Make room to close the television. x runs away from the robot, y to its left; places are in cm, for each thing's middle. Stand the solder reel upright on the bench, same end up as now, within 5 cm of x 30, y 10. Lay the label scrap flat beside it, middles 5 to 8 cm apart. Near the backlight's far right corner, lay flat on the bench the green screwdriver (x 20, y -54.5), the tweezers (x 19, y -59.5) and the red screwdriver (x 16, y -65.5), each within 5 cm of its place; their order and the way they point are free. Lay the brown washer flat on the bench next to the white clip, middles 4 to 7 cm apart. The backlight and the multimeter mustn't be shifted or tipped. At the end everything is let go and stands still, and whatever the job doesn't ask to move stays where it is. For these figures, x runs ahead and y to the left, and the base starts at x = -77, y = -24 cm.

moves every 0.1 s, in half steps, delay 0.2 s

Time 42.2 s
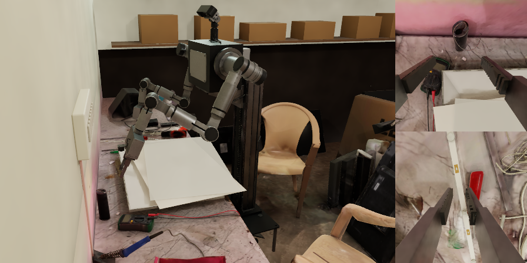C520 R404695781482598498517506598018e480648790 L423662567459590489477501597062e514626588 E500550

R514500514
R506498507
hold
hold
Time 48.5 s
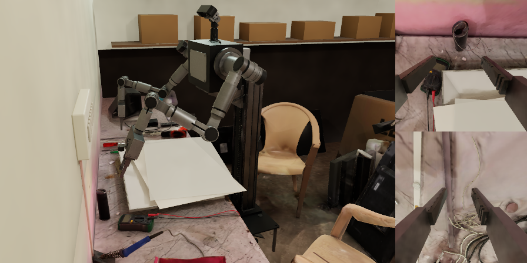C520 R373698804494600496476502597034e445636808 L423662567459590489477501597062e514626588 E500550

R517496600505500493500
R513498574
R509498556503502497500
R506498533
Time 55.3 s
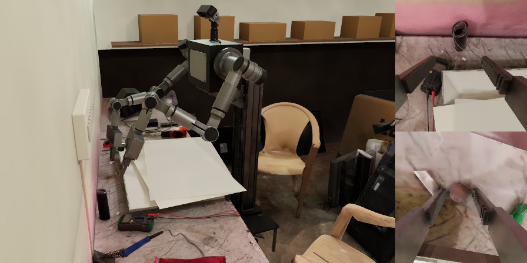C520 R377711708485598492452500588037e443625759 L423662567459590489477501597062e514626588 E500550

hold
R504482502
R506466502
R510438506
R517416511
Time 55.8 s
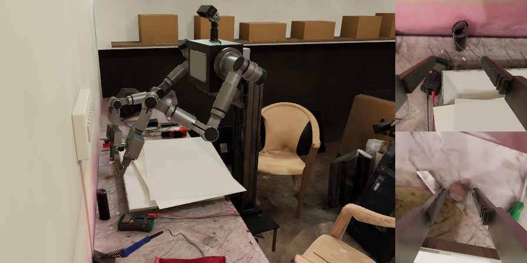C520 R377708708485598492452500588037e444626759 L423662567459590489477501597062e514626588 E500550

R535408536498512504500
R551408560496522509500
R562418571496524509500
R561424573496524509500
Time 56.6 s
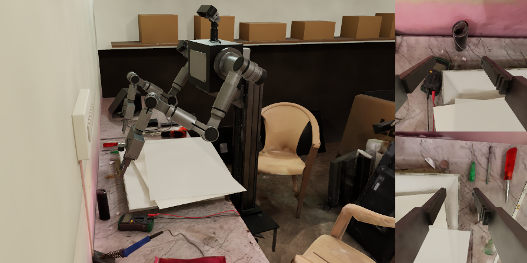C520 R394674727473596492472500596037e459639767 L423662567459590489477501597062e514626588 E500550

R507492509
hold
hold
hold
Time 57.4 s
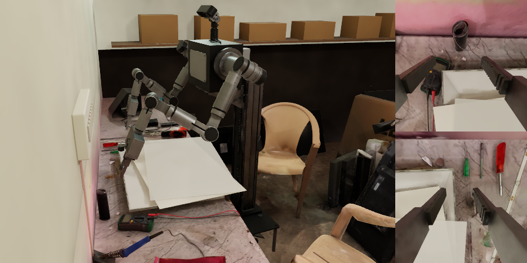C520 R397671730472596493476501597037e462640768 L423662567459590489477501597062e514626588 E500550

hold
hold
hold
hold
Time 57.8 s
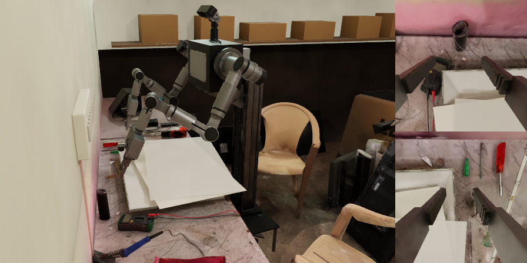C520 R397671730472596493476501597037e462640768 L423662567459590489477501597062e514626588 E500550

hold
hold
hold
hold
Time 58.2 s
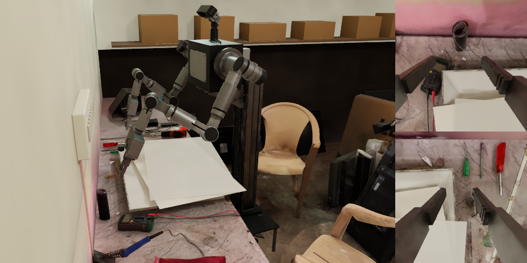C520 R397671730472596493476501597037e462640768 L423662567459590489477501597062e514626588 E500550

done
